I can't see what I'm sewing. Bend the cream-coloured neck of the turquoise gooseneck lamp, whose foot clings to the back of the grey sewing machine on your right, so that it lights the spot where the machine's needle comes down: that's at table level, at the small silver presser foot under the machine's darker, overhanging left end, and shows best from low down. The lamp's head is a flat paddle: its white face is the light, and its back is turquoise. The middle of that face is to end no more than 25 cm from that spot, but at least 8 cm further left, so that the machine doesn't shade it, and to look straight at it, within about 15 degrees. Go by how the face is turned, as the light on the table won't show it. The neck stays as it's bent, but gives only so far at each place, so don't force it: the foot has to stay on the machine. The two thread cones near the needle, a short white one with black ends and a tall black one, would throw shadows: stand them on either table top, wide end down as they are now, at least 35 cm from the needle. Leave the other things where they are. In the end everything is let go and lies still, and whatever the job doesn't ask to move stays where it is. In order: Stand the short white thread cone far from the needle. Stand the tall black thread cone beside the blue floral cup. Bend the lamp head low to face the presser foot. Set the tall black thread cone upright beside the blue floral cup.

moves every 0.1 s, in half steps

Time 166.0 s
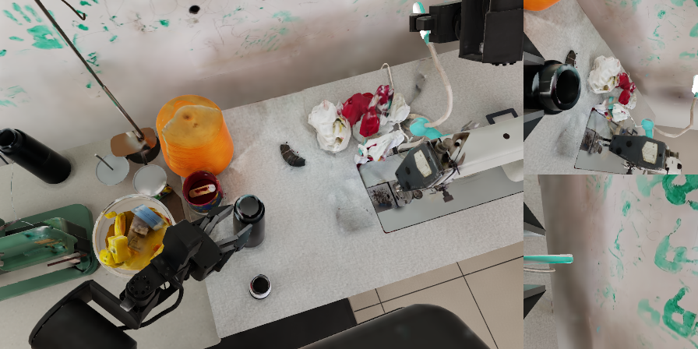C570 R572632373497572570598489515047e631587275 L487669289565543563570501428035e410636181

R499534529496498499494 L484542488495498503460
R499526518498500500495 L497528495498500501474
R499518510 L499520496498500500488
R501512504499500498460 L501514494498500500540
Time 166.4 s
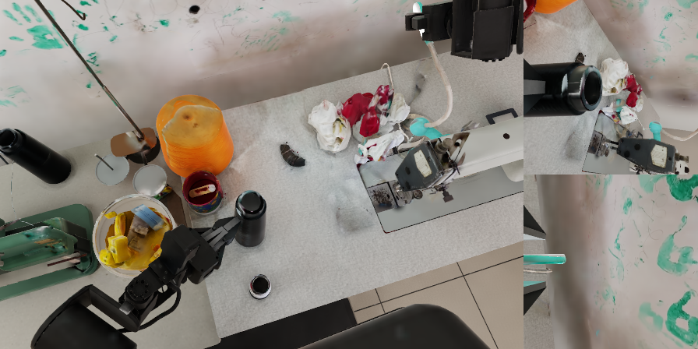C570 R572636376497572569598489516035e629588278 L486672289564543564570501429005e410636179

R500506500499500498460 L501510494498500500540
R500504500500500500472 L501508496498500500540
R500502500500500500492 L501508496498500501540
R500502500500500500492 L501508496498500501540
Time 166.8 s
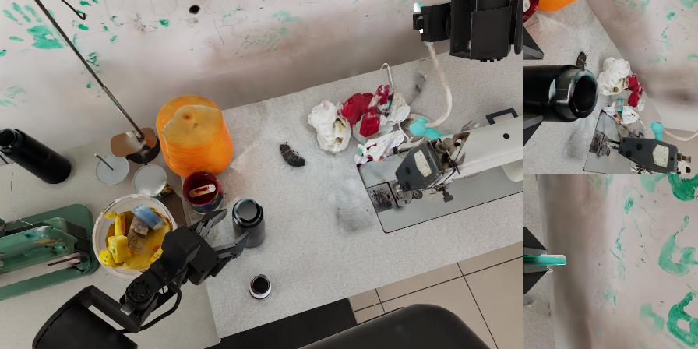C570 R572636377497572569598489516009e629588278 L486673288564544563570500429061e410636179

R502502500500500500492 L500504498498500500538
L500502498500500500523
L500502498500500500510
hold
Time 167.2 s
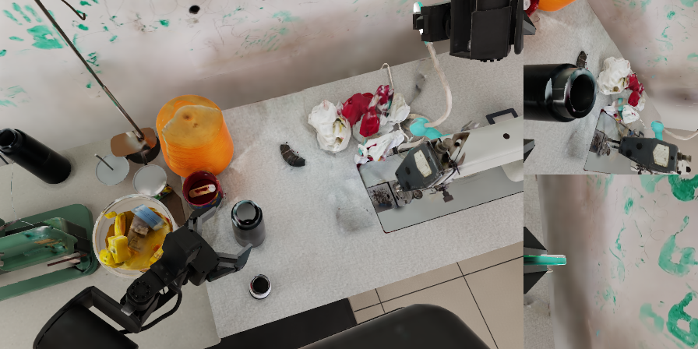C570 R572636377497572569598489516009e629588278 L486673288564543563570500429092e410636179

hold
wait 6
L505500503
L510500509
L520498517
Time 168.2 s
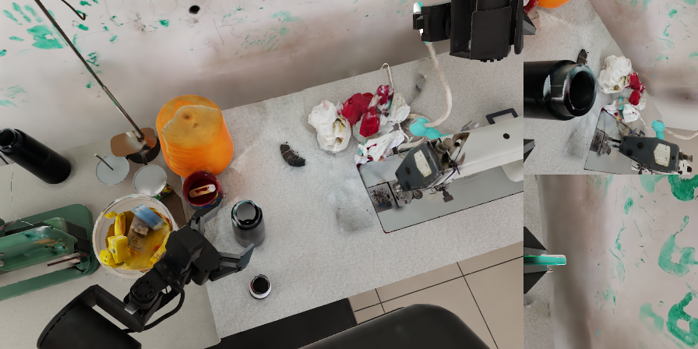C570 R572636377497572569598489516009e629588278 L487674288564544563570500429092e411637180

L528496521
L524494518
L515494514
L504496507500500500460
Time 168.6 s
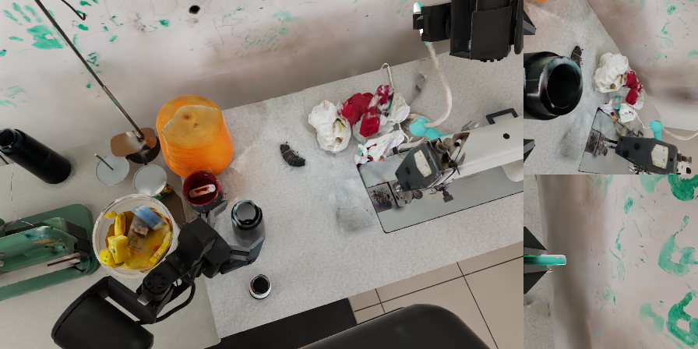C570 R572636377497572569598489516009e629588278 L491674291564544563570500429082e414641183

L501498504500500500460
L501496504500500500460
L501496502502500500460
L500496502502500500460
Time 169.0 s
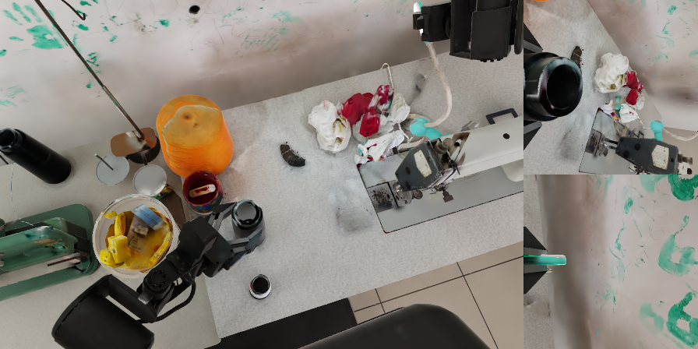C570 R572636377497572569598489516009e629588278 L492674291564544563570500429061e414641183

L500496502500500500460
L500498502500500500460
L500494502
L498490501
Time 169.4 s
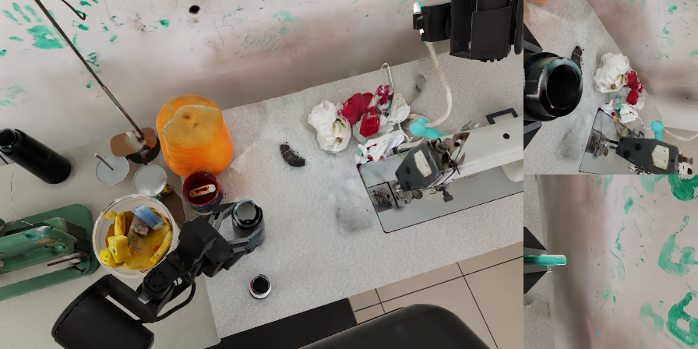C570 R572636377497572569598489516009e629588278 L491673291564545563570500429061e414641183

L496482501
L494476500
L496480501
L498486500
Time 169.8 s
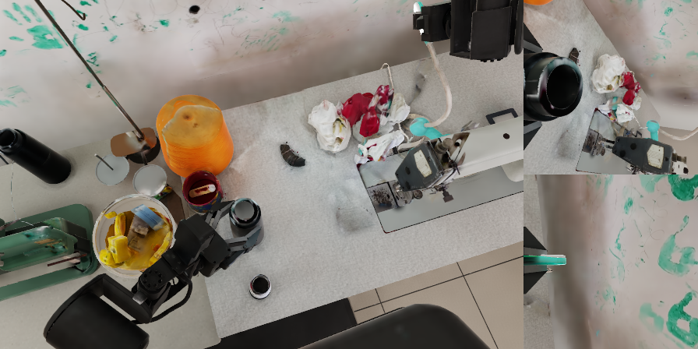C570 R572636377497572569598489516009e629588278 L491670291564544563570500429061e413640183

L500492500
L500496500
hold
hold
L495498497
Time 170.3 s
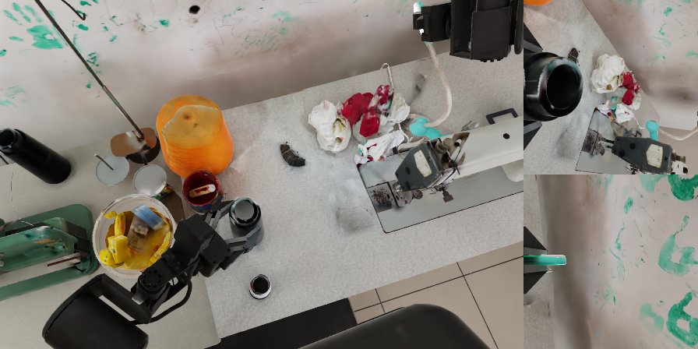C570 R572636377497572569598489516009e629588278 L490670291564544563570500429061e412639183

L489498493
L478502482
L469504474
L476516480
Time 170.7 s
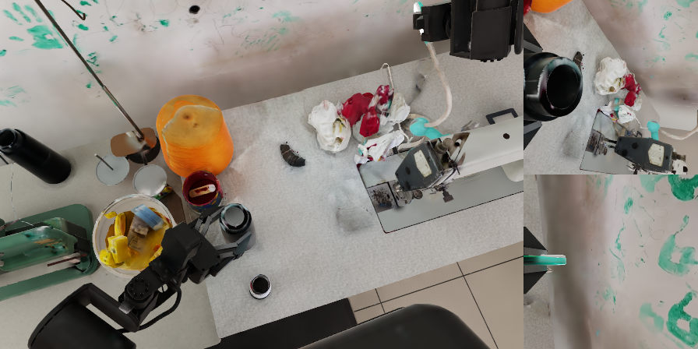C570 R572636377497572569598489516009e629588278 L486670288564544563570500429061e410636180

L488524489
L495520495
L499514496
L502506499500500500531
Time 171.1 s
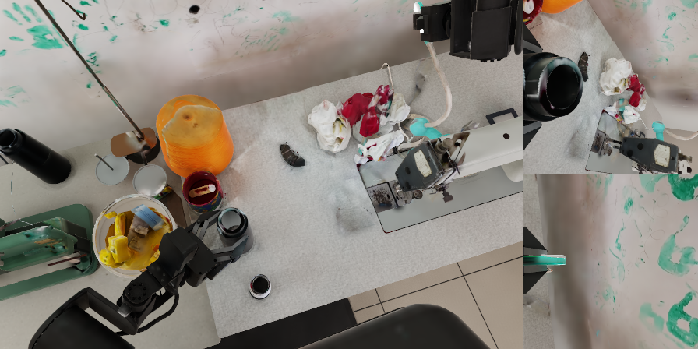C570 R572636377497572569598489516009e629588278 L485673287564544563570500429062e410635178

L502504499500500500531
L502502499500500500528
L500502498500500500510
hold
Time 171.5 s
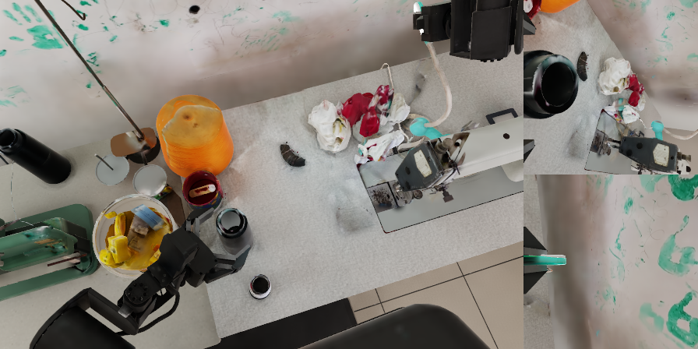C570 R572636377497572569598489516009e629588278 L485673287564544563570500429092e410635178

L500504498
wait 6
R497498497500498498492 L493494494
R493496496503496497492 L488488489
R482490491508488494492 L475472477
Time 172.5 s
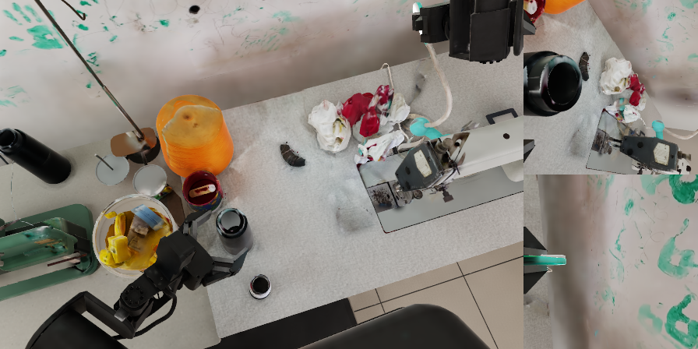C570 R571636376496571571597486519009e629588278 L483671285564544563570500429092e407630176

R474486489510484492492 L467462467
R466484481513478489492 L460460463
R456480477518474486492 L458458461
R453480472518472484492 L462462462
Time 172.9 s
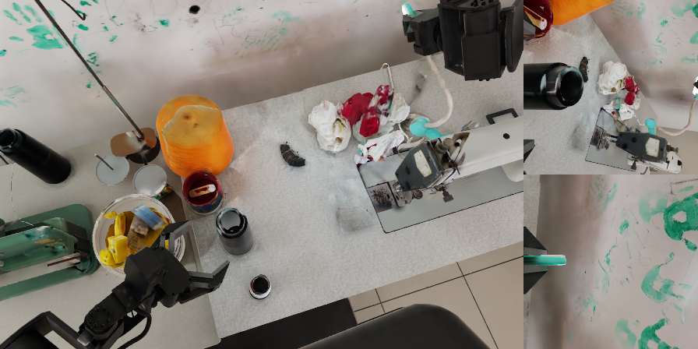C570 R565633373492564576592475531009e630588276 L475663278564543564570500429092e401618171

R450482469518472484492 L468468465
R451484467517472484492 L480478474e500464469
R451486465517470482492 L488486483e509490471
R453488464517470482492 L493492494
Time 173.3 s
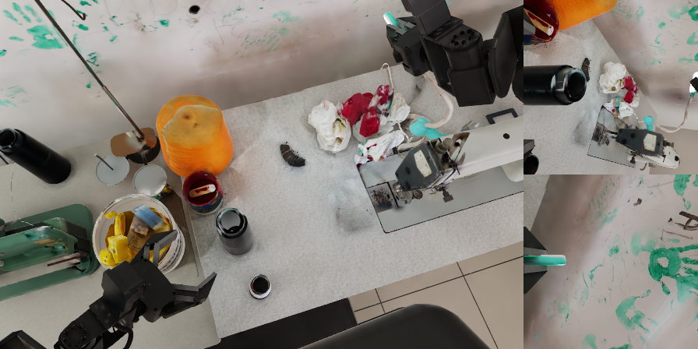C570 R556632366484556581580458544009e631587275 L471659274564544563570500429092e399610166

R453490464517472482492 L498496500
R454494462517472482492
R454498460517472482492
R457500458517472482492
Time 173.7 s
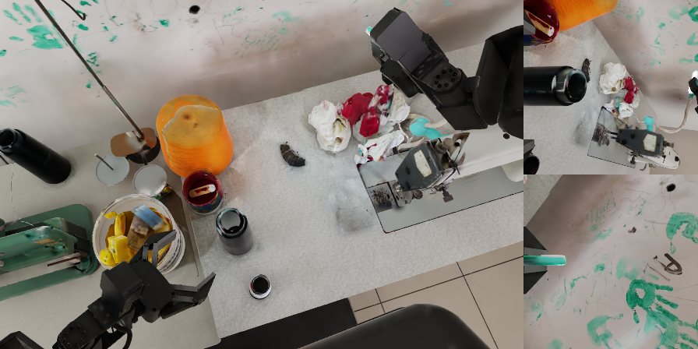C570 R549632359476549584563442552009e632588274 L471659274564544563570500429092e399609165

R457502456515472481492
R461506457516472479492
R462508455516472479492
R464512454514474479492
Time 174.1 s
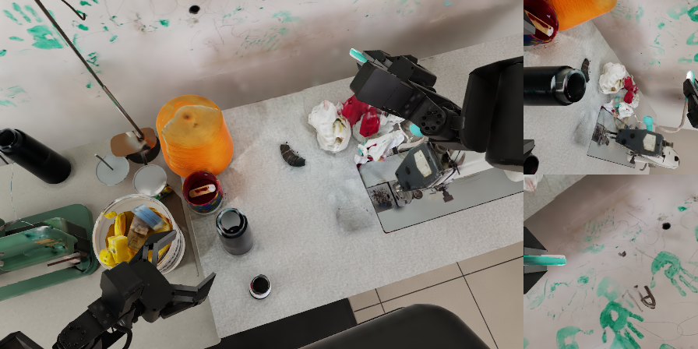C570 R543634351468544584541427554009e633588273 L471659274564544563570500429092e399609165

R466516454514474479492
R466520454514474477492
R469522453514474477492
R470524453512472478492
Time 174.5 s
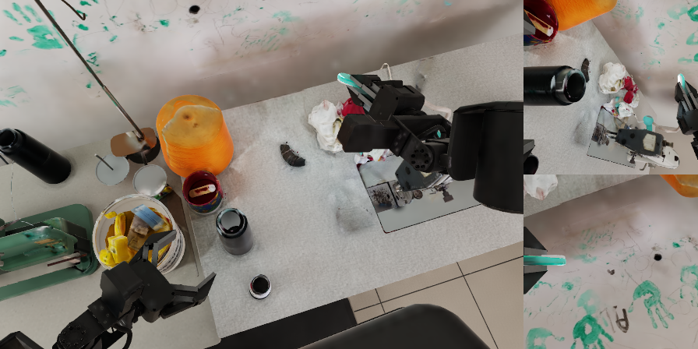C570 R538640342460542581514415551009e632591273 L471659274564544563570500429092e399609165

R472526454512474478492
R478528455514476477492
R479532453512474476492
R481536454510474476492
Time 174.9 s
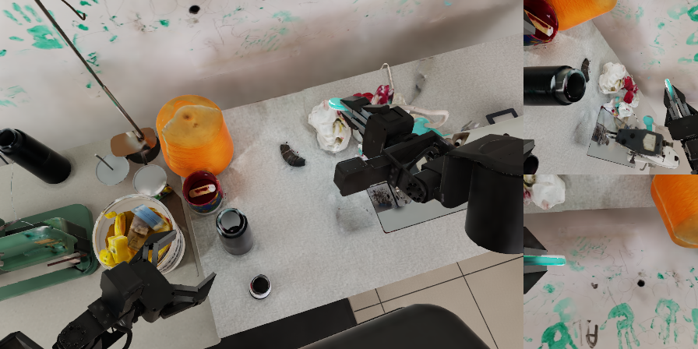C570 R536646335455542579493410543009e633593272 L471659274564544563570500429092e399609165

R486536457511476474492
R489536460511478474492
R489536460512476476492
R493538463513476474492
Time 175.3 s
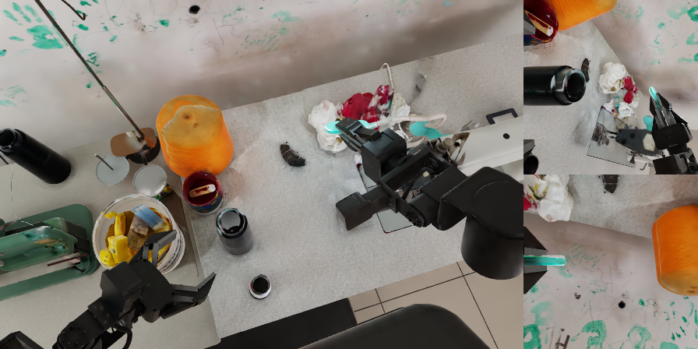C570 R535653328452544576469410531009e633595271 L471659274564544563570500429092e399609165

R499540465511476474492
R502540468511478474492
R503540470511478472492e500498502 Le495492505
R506540475511478472492 Le494492507
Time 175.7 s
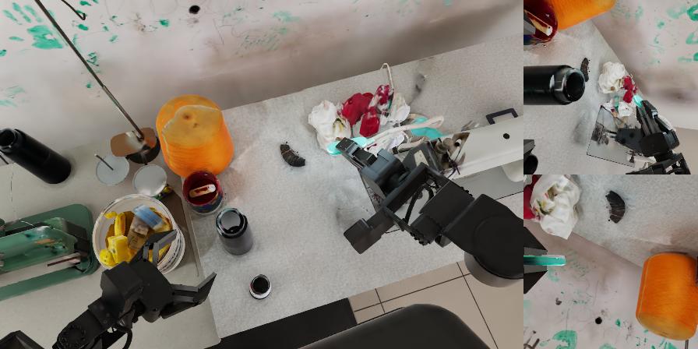C570 R537663321450548572444418516009e634595270 L472659274564544563570500428092e399609166

R508538477511478474492
R508528484510482478492
R507522487509486482492
R504514493507490489492
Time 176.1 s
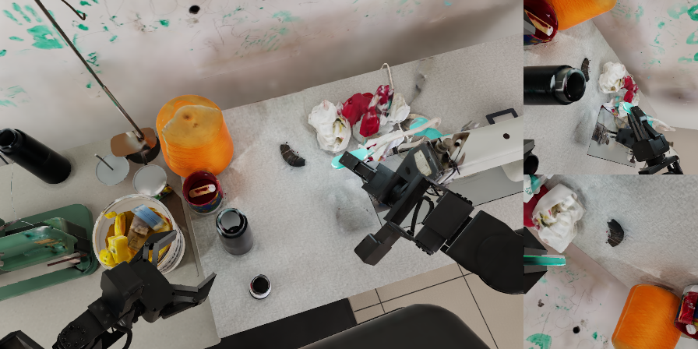C570 R539668318450550570433426506009e635595269 L471659274564544563570500429092e399609166

R499508496503494495492
R497502497
R494500499
R494498499
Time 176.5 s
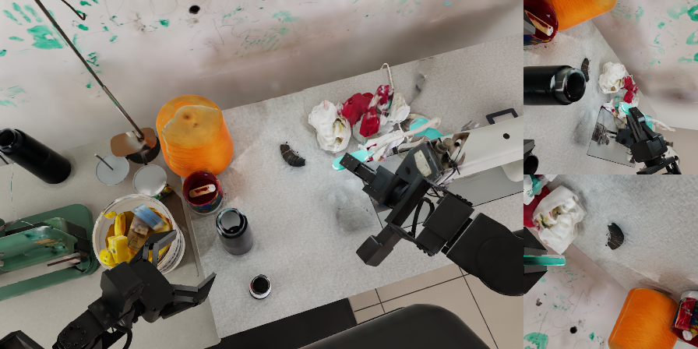C570 R540669318450551570432427504009e635595268 L471659274564544563570500429092e399608166

R494498499
R494498499
R494498499
R494498499
R494498499
R496498499
R496498499
R496498499
R496498499
R496498499
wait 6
R498498500500500500532
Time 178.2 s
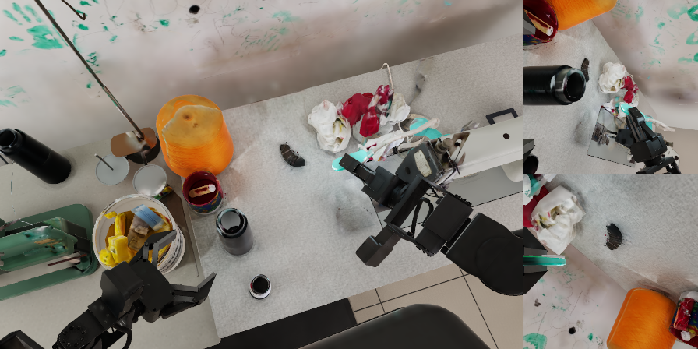C570 R539669318449551570432427504012e634595269 L471659274564544563570500429092e399608166

R500498500500500500532
R503500503500500500525
R509502506500502498508
R509502506
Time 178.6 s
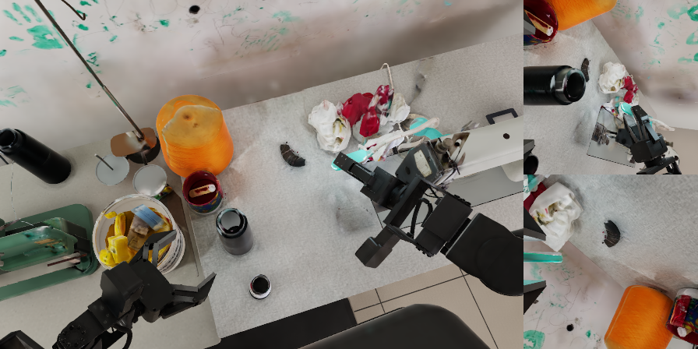C570 R539668317449551569432427503040e634595269 L471659274564544563570500429092e399608166

R505502503
hold
hold
R506496493
R512490486
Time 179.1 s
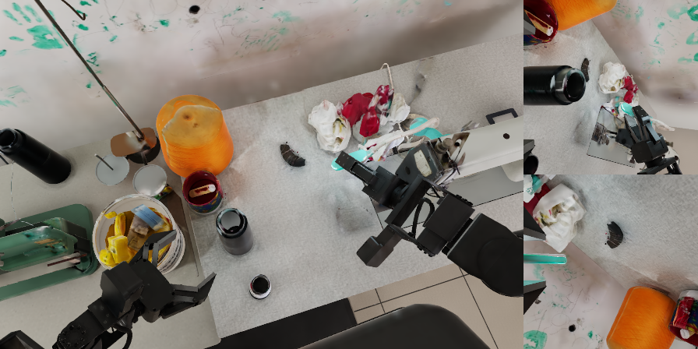C570 R540668317449550570432427503040e636594266 L471659274564544563570500429092e399608166

R523480467498500500514
R532470454498500500514
R536468453498502501518
R533470459500502502511
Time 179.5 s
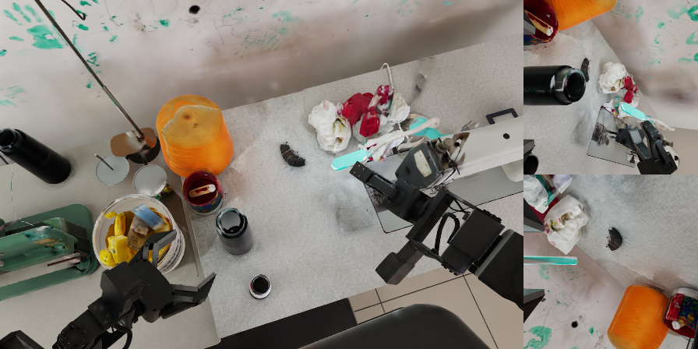C570 R546661308449550569432427503061e642590250 L471659274564544563570500429092e399608166

R522478470500502500509
R513488481500502500505
R504494491
R501498496
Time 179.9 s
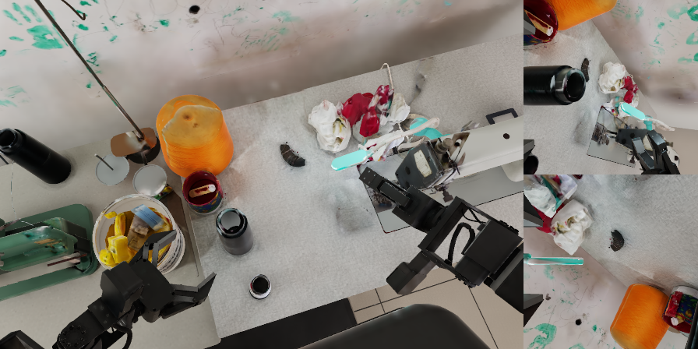C570 R548660306449550570432427503065e644589243 L471659274564544563570500429092e399608166

hold
hold
hold
hold
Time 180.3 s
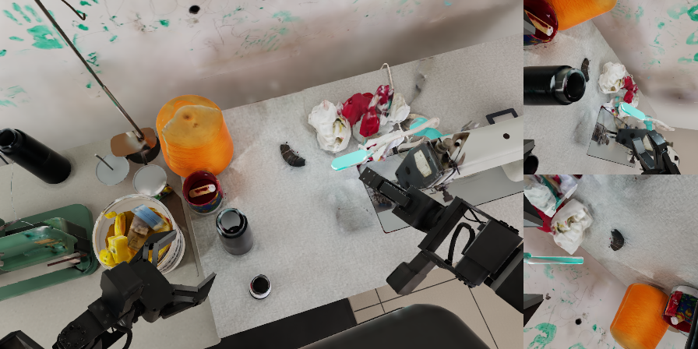C570 R548660306449550570432427503065e644589243 L471659274564544563570500429092e399608166

hold
hold
hold
hold
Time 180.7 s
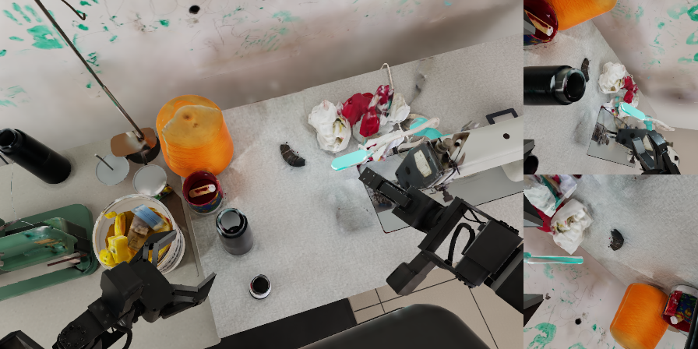C570 R548659306449550570432427503065e644589243 L471659274564544563570500429092e399608166

hold
hold
hold
hold
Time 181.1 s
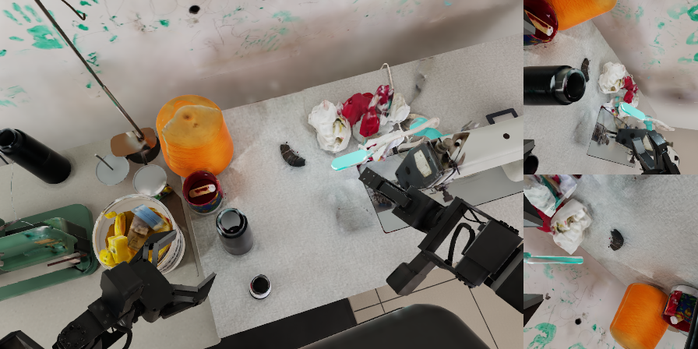C570 R548659306449550570432427503065e644589243 L471659274564544563570500429092e399608166

done
